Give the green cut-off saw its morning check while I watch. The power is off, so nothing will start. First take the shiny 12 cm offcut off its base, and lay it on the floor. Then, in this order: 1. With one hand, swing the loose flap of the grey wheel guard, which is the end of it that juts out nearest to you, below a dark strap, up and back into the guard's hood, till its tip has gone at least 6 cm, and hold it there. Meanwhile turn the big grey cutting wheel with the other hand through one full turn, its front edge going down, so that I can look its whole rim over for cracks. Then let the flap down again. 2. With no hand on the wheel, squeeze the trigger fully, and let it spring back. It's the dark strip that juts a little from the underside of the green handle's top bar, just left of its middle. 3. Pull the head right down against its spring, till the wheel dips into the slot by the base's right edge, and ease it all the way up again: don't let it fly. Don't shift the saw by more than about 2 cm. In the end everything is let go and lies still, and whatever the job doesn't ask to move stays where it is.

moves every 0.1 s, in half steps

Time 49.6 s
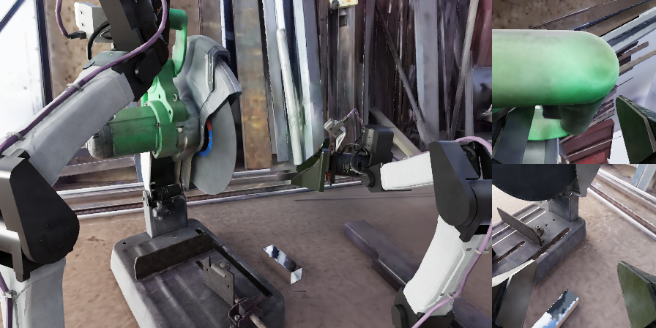C520 R529575440404500527527502596086 L449484434463465586520406471087

hold
hold
hold
L499500498500498500460
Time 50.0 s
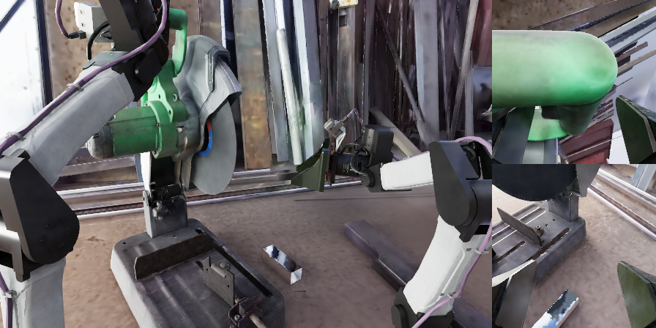C520 R529575440404500527527502596086 L449484434463465586520407471079

L498500499500498500460
L498500499499498502460
L499494496502500501460
L499498498500498500460
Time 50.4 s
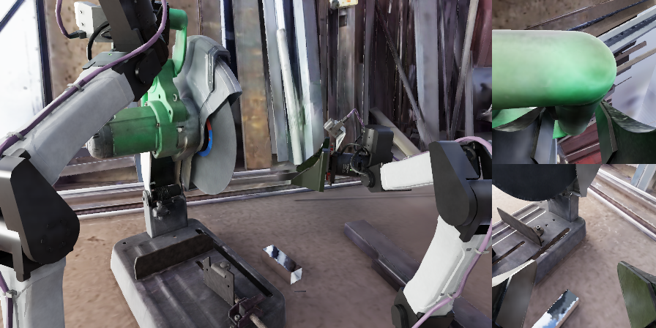C520 R529575440404500527527502596086 L449484434464464586520407470041

L499502498498498499460
L497502497498498499460
L499502498498498499460
L496502499
L496502499
L496502499
hold
L499502498498498501540
L499502498498498501540
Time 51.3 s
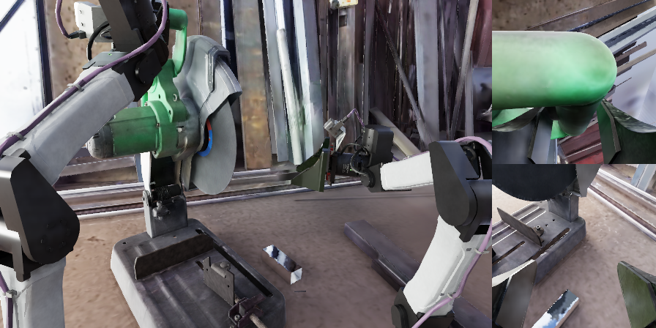C520 R529575440404500527527502596086 L449484434463465586520407471061

L498502499499500502540
L502500499499502502510
L504500499499502502506
L506500500
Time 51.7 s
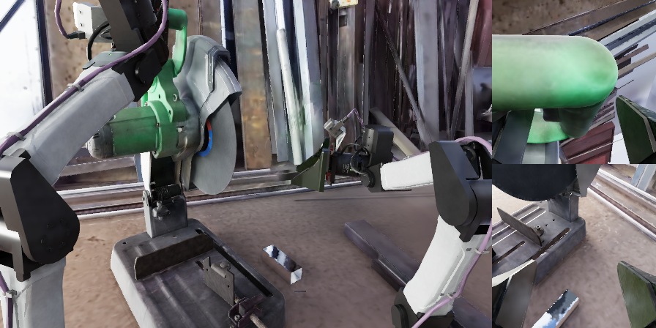C520 R529575440404500527527502596086 L448484434462465586521406471087

hold
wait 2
L511504484503504511500
L516508471507506521500
L521512456512510530500
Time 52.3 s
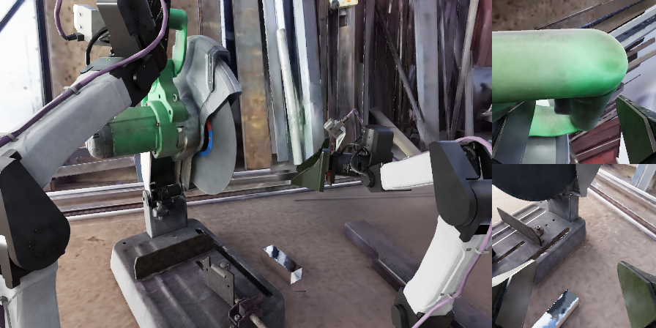C520 R529575440404500527527502596086 L449488432465465587527407474087

L526500443519512535500
L527494435523514538500
L525490432524514540500
L509486424525514542500
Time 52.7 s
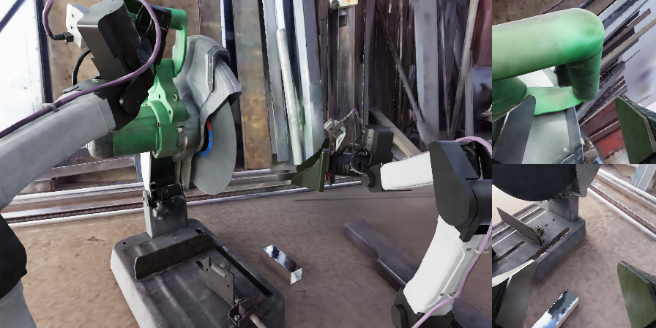C520 R529575440404500527527502596086 L451490423477455587542415467087

L494486419525514544500
L489484435521512535500
L482484433521512535500
L485494434518514538500
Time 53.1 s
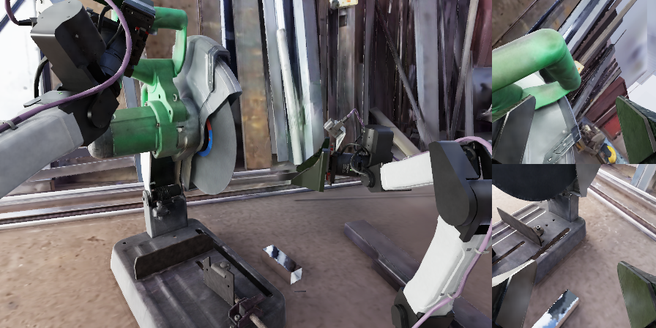C520 R529575440404500527527502596086 L447488410490444583554428458087

L489508449513512537500
L488504447514514539500
L487506444514516546500
L481514457513516551500
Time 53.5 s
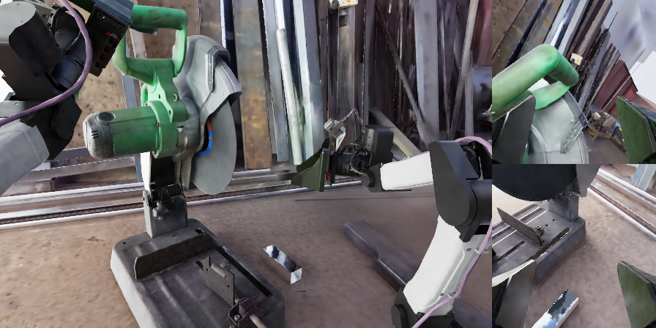C520 R529575440404500527527502596086 L440487400503439579566442452087

L487514465514520554500
L497514489514524554500
L501520511512526553500
L504522538512528553500
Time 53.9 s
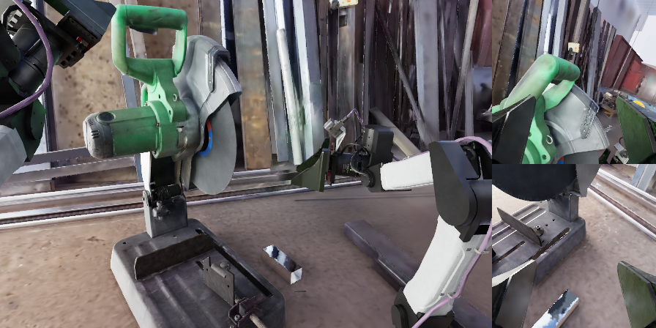C520 R529575440404500527527502596086 L435487397525437573577467446087

L500520560510526553500
L500510568515524552500
L497510578515522552500
L505500543516516538500
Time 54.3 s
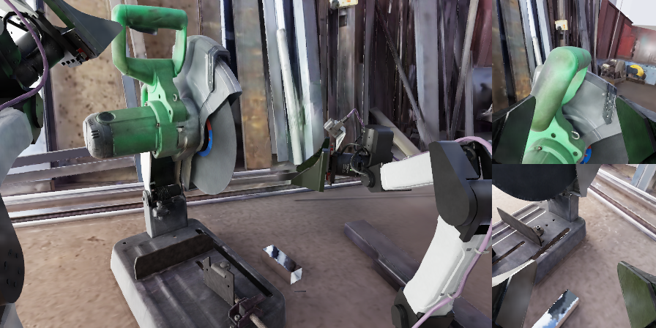C520 R529575440404500527527502596086 L434490410548444567576488436087

L502500546516512538500
L497502555518510540500
L501496565518508540500
L507508572511506536500
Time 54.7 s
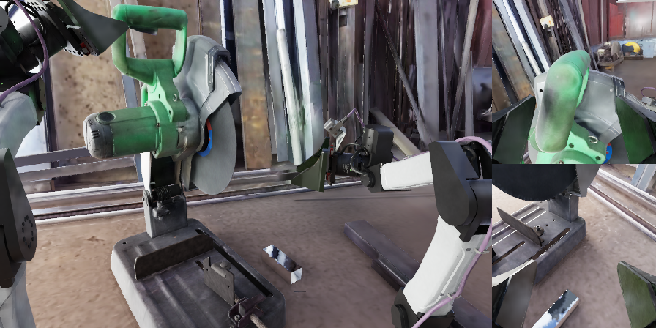C520 R529575440404500527527502596086 L435487416564449558572512431087

L520510562504504530500
L525504551503504526500
L528510549497504518500
L513522551491502510500
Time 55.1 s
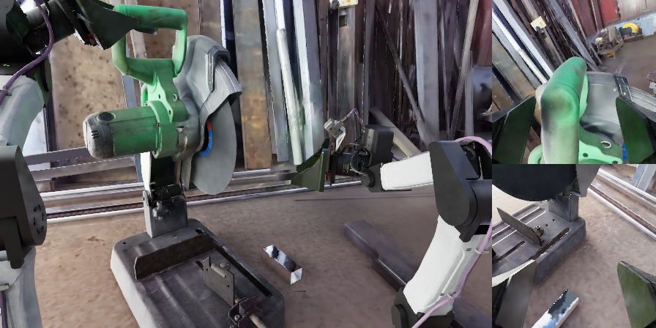C520 R529575440404500527527502596086 L441483417573455551566531432087

L504530559486500504500
L499532562485500502500
L502528561487500501500
L503526557487500501500
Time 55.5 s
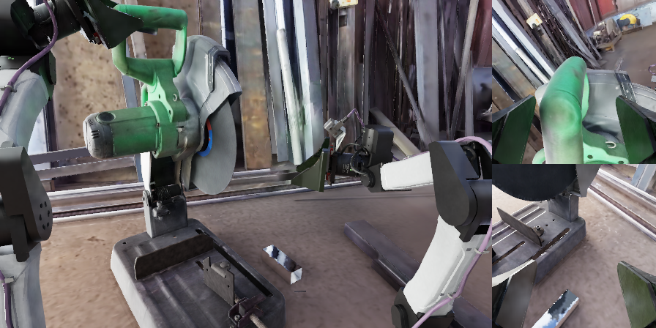C520 R529575440404500527527502596086 L443483420576459550564535432087

L503524555487500501500
L506522554487500501500
L502526552486500498500
L498530551485498496500
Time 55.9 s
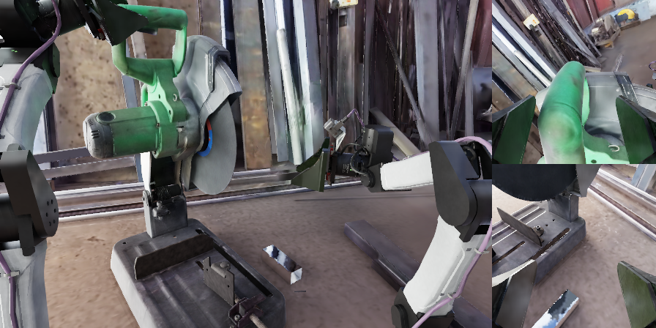C520 R529575440404500527527502596086 L445481421578462549562539432087

L492534552483498493500
L490532549483498493500
L491530545486498492500
L491528545486498492500
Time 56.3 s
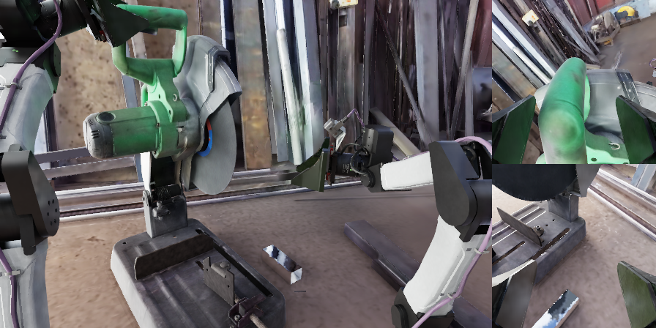C520 R529575440404500527527502596086 L445483422578463550562538431087

L491524539488498492500
L491518533491498493500
L493506517495498495500
L498494501
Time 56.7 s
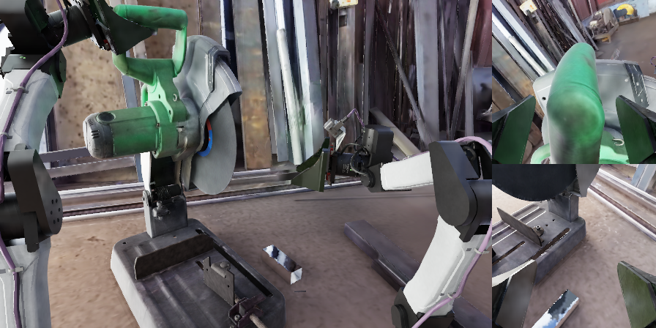C520 R529575440404500527527502596086 L444487428577465552563532429087

L500488494
L502490492
L503490490
L503492490
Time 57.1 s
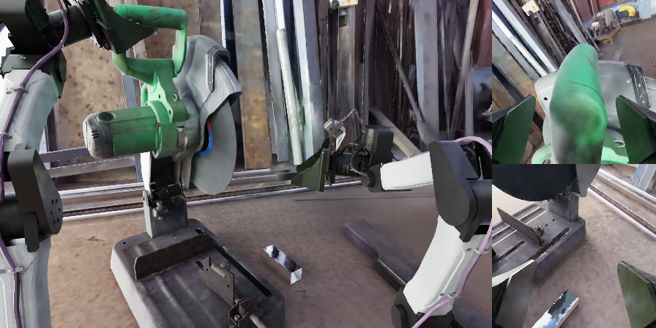C520 R529575440404500527527502596086 L444486428577464553563531429087

L503492490
L503492490
L502494492
L502494492
L502496494
L502496494
L502496494502500501460
L502496494502500501460
L502496494502500501460
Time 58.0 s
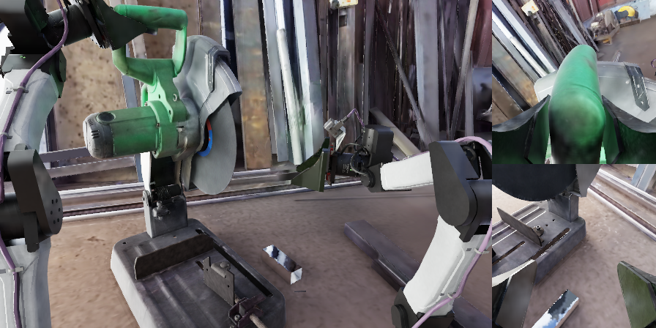C520 R529575440404500527527502596086 L444486428577464552563531429046

L502496494502500501460
L499496498502498499460
L499496498502498501460
L498496499502498501460
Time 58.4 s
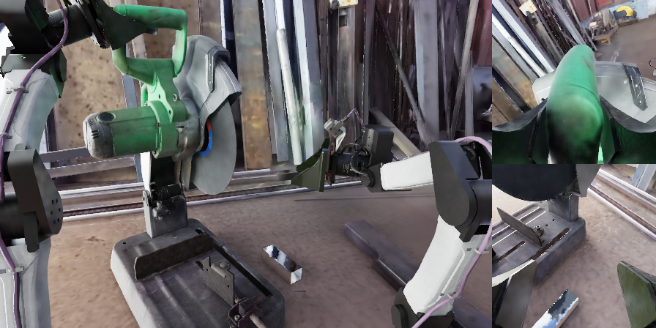C520 R529575440404500527527502596086 L444486427578464552562531428044

L510500480508498502490
L525506461513496506490
L540514439516496509490
L550520427515498513490
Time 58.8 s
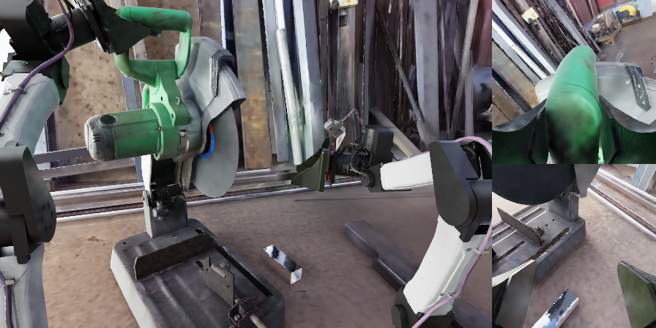C520 R529575440404500527527502596086 L448488422578463550562540432044

L535514448510498509490
L535516448510498507490
L538518444512496508490
L532516451511496505490
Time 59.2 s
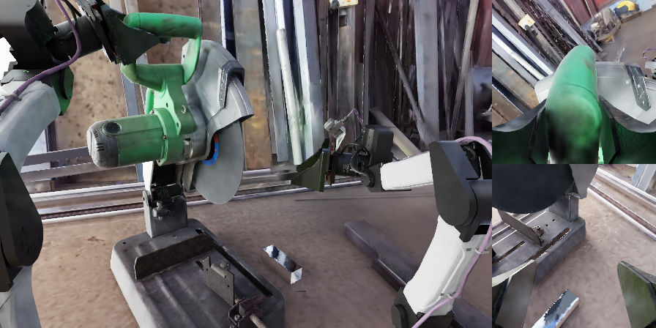C520 R529575440404500527527502596086 L455492413580464547559548436044

L533520449511496505490
L536522446513496506490
L529518456512496503490
L530522452512494503490
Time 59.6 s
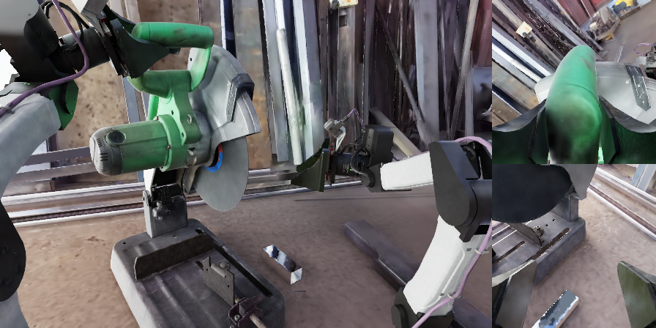C520 R529575440404500527527502596086 L460496405582465545556556440044

L533526449512494503490
L526522458508494500490
L529524456510494501490
L532528453510494501490
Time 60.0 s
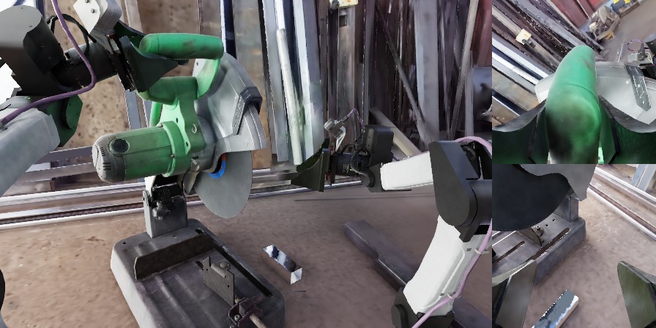C520 R529575440404500527527502596086 L466501398584466542553564445044

L525524461508494500490
L528528458508492500490
L529532456511492499490
L523526463507492498490
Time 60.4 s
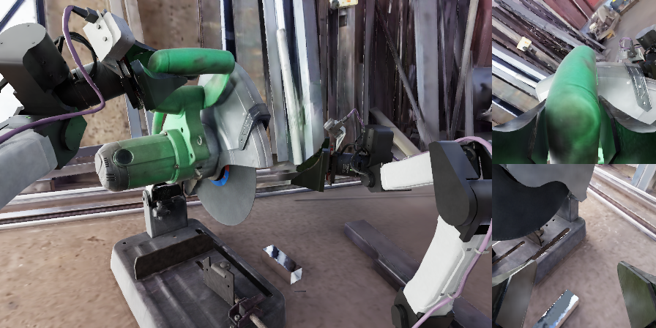C520 R529575440404500527527502596086 L471507390586467539550571451045

L525532461509492498490
L528536458509492498490
L522528465507492498490
L525536461508494500490
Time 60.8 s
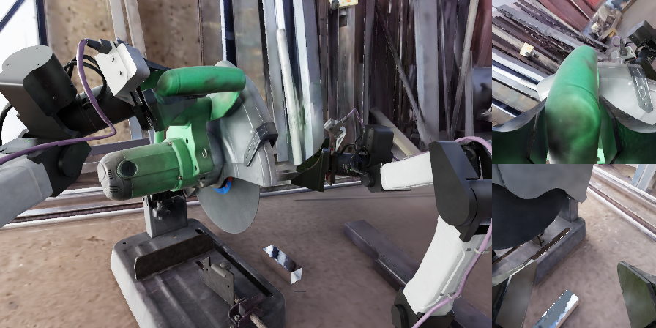C520 R529575440404500527527502596086 L476514384586468539548576457046

L526540458510494501490
L522534465509496498490
L525542461510496501490
L526546458512498501490
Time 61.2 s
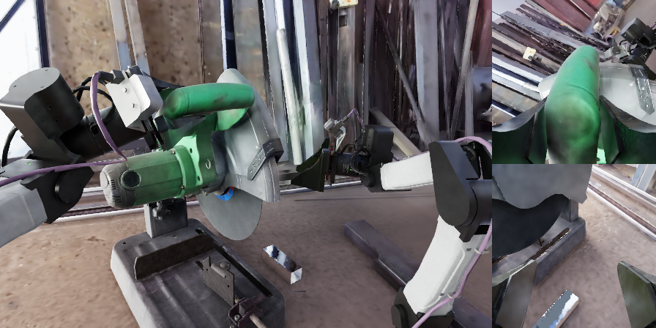C520 R529575440404500527527502596086 L480520379587467538546580463048

L520538464510498501490
L523548461512500503490
L526552458513500504490
L522546465510500503490
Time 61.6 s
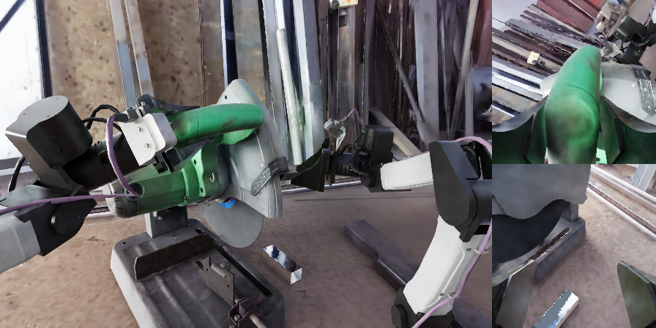C520 R529575440404500527527502596086 L484528374587468537544585470049

L522548465511500505490
L522550465511502505490
L523558461513502506490
L525562461515504506490
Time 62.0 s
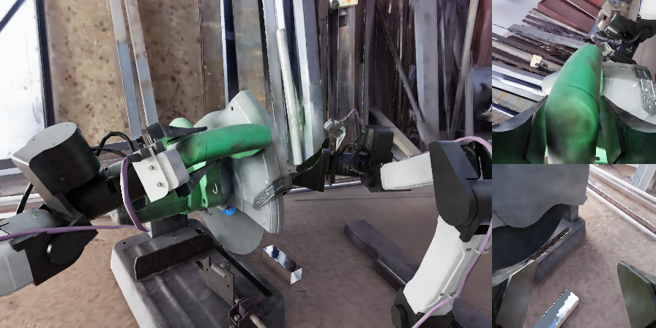C520 R529575440404500527527502596086 L487536369588469536541588476050

L523560463513504506490
L522558465513504506490
L522560467513504506490
L522562467513506506490
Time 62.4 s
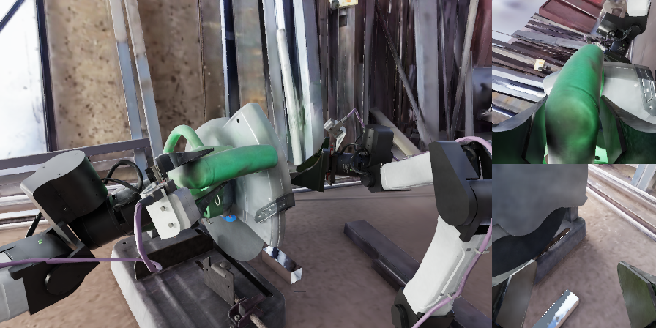C520 R529575440404500527527502596086 L489543366588469536538591483051

L521562469512506508490
L521560471510508507490
L520562472510508509490
L520564472510510509490
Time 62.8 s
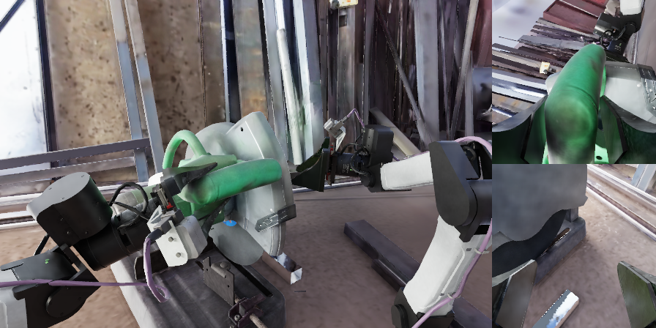C520 R529575440404500527527502596086 L491548363588468535537592490053

L521568471507510510490
L523570471507510512490
L522564475503510511490
L519556478499512510490
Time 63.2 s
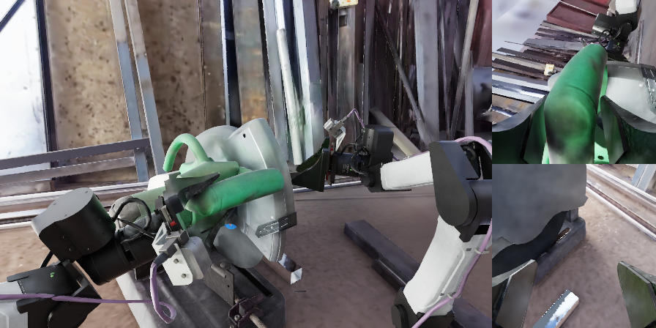C520 R529575440404500527527502596086 L492552362588468534536593494053

L516548480497512510490
L514534485496512507490
L512524487492512506490
L509514490491512504490
L508506494489512503490
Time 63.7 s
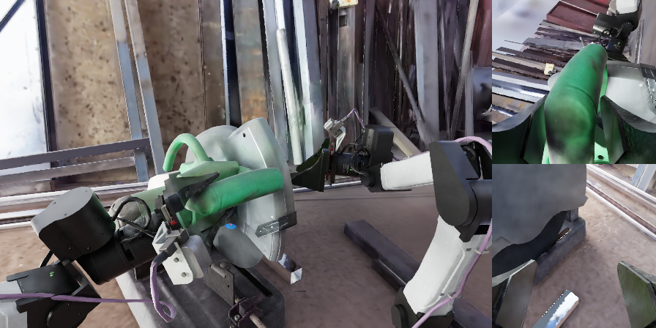C520 R529575440404500527527502596086 L491551362588468535536593494053

L508510492491514504490
L511518489493514504490
L513526485495514505490
L514530485494514507490
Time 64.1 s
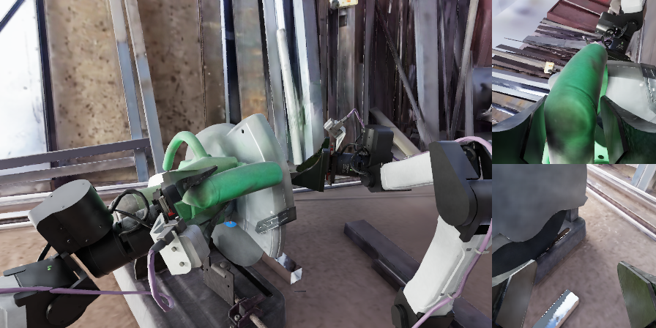C520 R529575440404500527527502596086 L491549363588467535537592493053

L514530485494514507490
L514530485494514507490
L514530485494514507490
L513530485494512507490
L513530485494512507490
L514530485494514507490
L514530485494514507490
L514530485494514507490
L514530485494514507490
L508508494489514503490
L502488501485514500490
L495462509478516496490
L491448516474516495490
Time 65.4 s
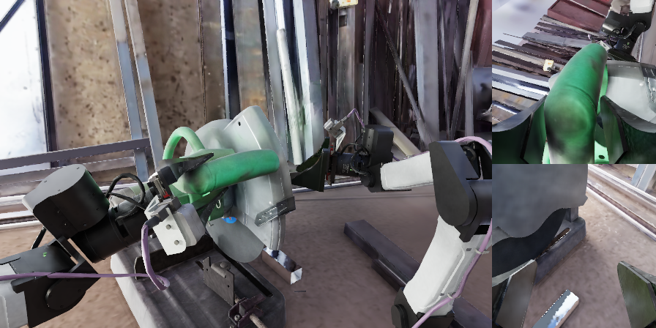C520 R529575440404500527527502596086 L489542366587466537540591488053

L488444520472518494490
L488444520472518494490
L488446521473520492490
L487446523473520492490
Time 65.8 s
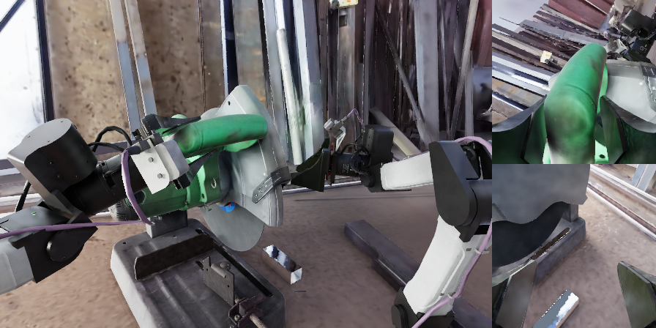C520 R529575440404500527527502596086 L484529372584464541547586479052

L486446527473520492490
L484446529471520494490
L483448531471522494490
L483450533472522494490
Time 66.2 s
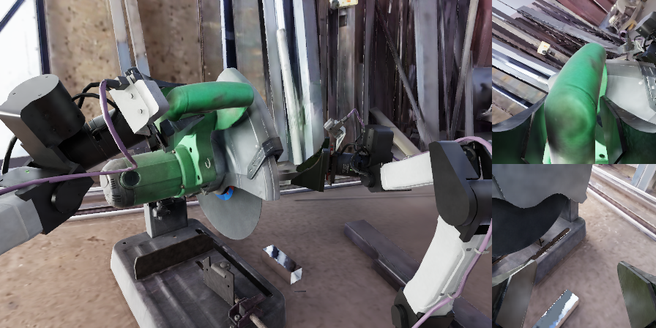C520 R529575440404500527527502596086 L477517381581463544553579469052

L483452533473522492490
L480452534473522492490
L479452538473522492490
L476452541474522491490
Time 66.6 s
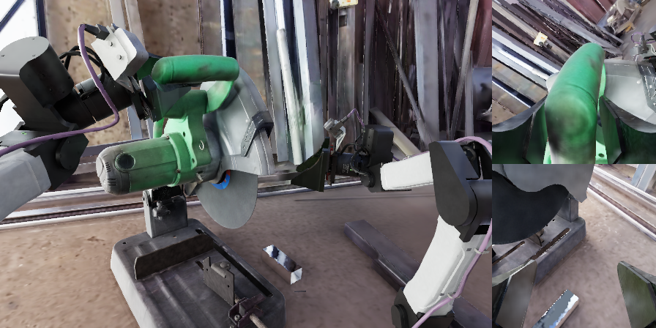C520 R529575440404500527527502596086 L471507390580463548558571459050

L475454545474522491490
L475456545476522489490
L474458549476522489490
L473458551476522489490
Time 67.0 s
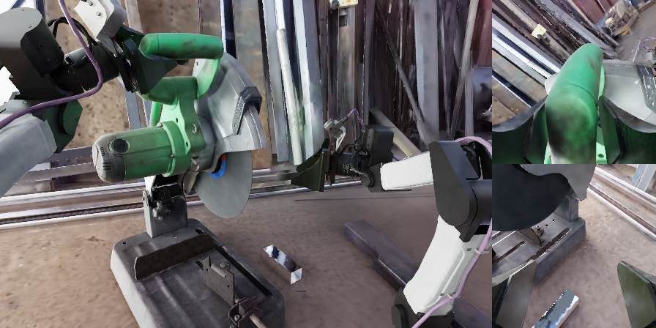C520 R529575440404500527527502596086 L463499400578462550561561450049

L471462552476520489490
L468464553476518489490
L483478533481518493490
L482480534483516493490
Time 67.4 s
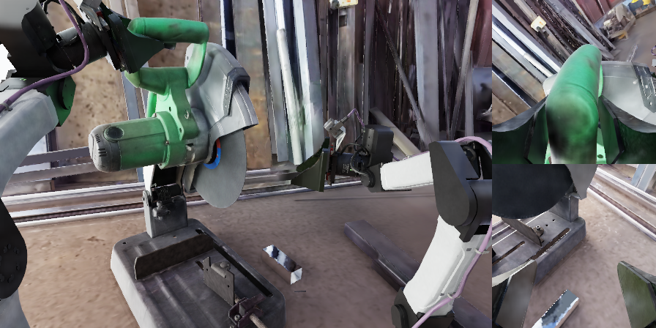C520 R529575440404500527527502596086 L456493409577462552564552443048

L478478540481516493490
L483482533483516495490
L481482536483512493490
L482484534485512494490
